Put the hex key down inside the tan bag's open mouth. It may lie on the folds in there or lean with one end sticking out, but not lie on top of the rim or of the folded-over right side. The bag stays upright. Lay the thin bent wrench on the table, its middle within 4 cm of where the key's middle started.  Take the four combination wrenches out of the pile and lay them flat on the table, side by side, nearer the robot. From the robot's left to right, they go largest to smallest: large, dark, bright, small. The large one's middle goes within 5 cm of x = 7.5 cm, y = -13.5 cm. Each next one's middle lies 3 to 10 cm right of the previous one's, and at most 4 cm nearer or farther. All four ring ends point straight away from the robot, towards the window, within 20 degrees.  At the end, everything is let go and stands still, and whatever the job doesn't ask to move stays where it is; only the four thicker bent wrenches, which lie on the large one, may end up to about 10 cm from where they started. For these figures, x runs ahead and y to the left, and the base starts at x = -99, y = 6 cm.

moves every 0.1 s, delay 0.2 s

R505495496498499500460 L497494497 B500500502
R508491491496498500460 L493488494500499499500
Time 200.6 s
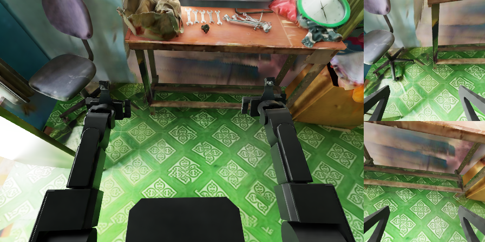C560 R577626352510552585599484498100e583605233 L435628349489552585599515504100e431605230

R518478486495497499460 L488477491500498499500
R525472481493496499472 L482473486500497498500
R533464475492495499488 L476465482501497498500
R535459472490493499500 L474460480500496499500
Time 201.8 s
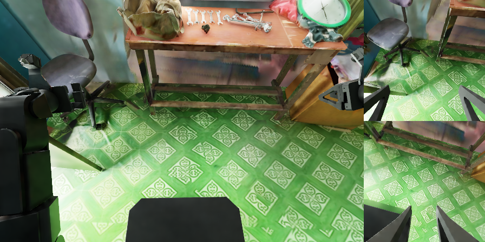C560 R611587321488586550595496530035e626576224 L413591327486564575599502516100e417600223

R527478478490497499500e530444486 L482462488502498500500e475485501
R530482480490498497500e528440485 L483464490503498500500e471483500
R525485483492498497500 L486471490502498502500
R520489488494499498500 L490477492502498501500
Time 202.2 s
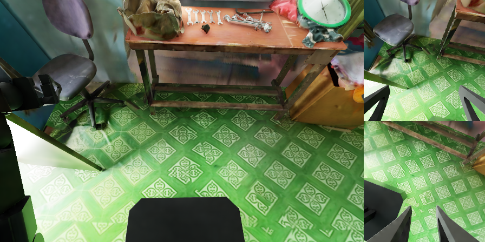C560 R621575312485592537593500538035e640555220 L405579321485566573598500521100e410596223

R510497493496500500500e507477495 L495485497e486490498
R507502496497500499500e505483497 L497488500503500501500e487491498
R505502497 L499493499501502503500
R503503498 L504498500
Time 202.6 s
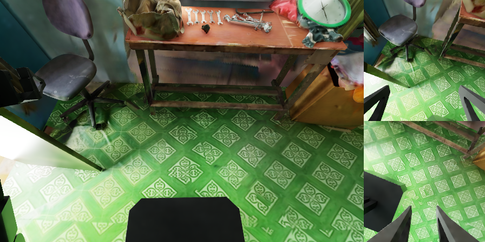C560 R625571310486593533592499540035e644545218 L401574319482565574597500524100e404593222

R502503498 L504499500
R502504498 L504499499
R502503498 L503499499
R501502499
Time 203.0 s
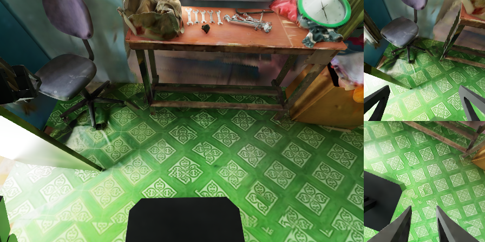C560 R626572309486594533592500539035e644543218 L402573319482565574597500523100e403592222

hold
hold
B505499501
B510499502
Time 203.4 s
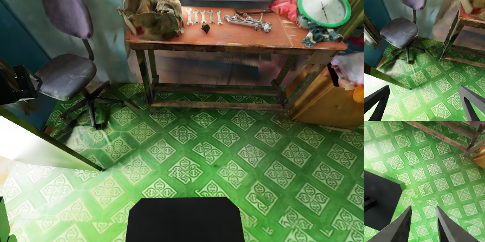C560 R626572309486594532592500539035e644543218 L402573319483565574597500523100e403592222

B514498502
B518497503
B519497503
B520497503
B520497503
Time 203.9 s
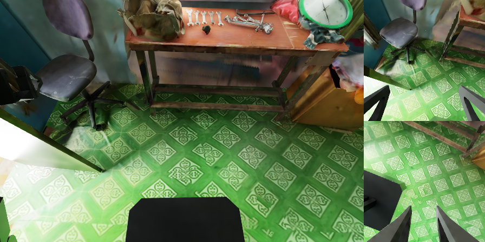C560 R624570311486594532591500541035e644541220 L400572317481565574597500524100e402590220

B520496503
B520496503
B520496503
B520496503
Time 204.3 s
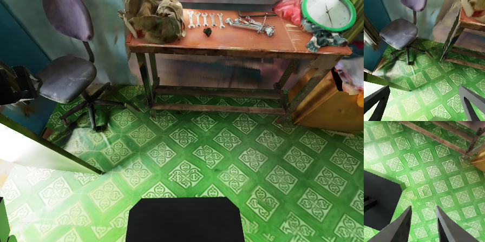C560 R625578312486594532592500540035e644549220 L401579320482565574597500523100e403598223

B520497503
B519497503
B519497503
B519497503
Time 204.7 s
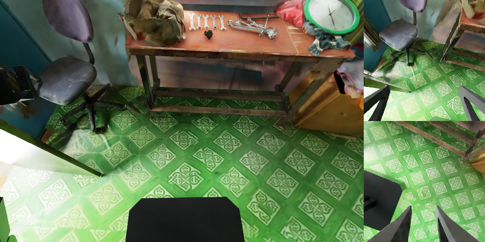C560 R625573309486594532592500540035e645544217 L401574316482565574597500524100e403592219

B520496503
B520496504
B520496504
B520497503
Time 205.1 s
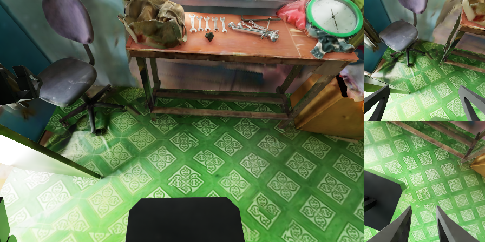C561 R629577310486594532592500540035e647548218 L405578318482565574597500523100e406596221

B520497503
B520497503
B520497503
B519496503
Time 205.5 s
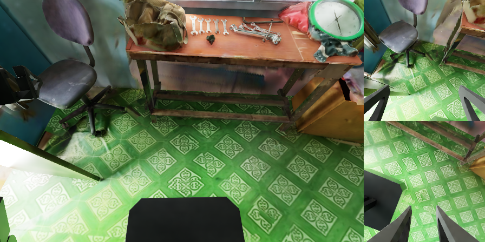C560 R624573311486594532591500541035e645544219 L401574316481565574597500524100e403592219

B519496503
B519496503
B520497503
B520497503
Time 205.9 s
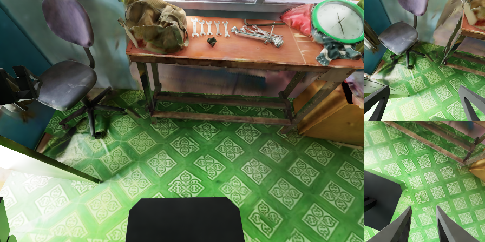C560 R626572311486594532592500540035e645543219 L402573319482565574597500523100e403591222

B520497503
B520496504
B520496504
B520496503
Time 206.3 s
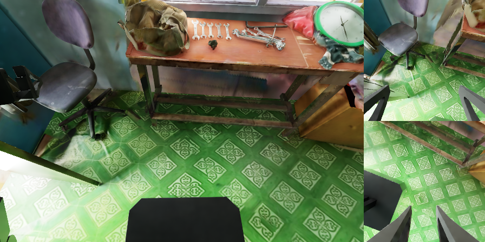C559 R626573312486594532591500540035e645544221 L402574319482565574597500524100e404592222

B520497503
B520497503
B519497503
B519497503
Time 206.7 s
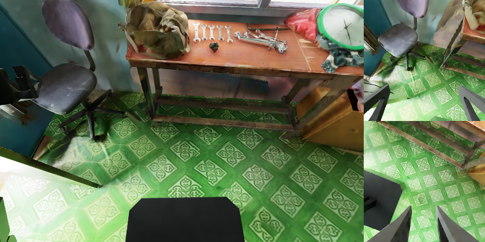C560 R623571310486594532592500540035e642542218 L399572317482565574597500523100e400590220

B519496503
B520496503
B520496503
B520496503
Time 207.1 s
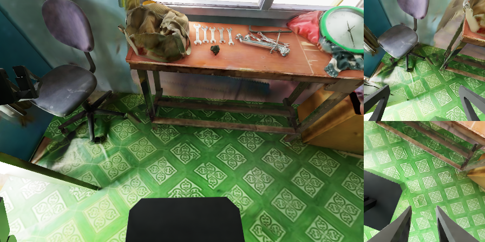C560 R626573311486594532592500540035e645544219 L402574320482565574597500523100e403593223

B520497503
B520497503
B520497504
B520497504
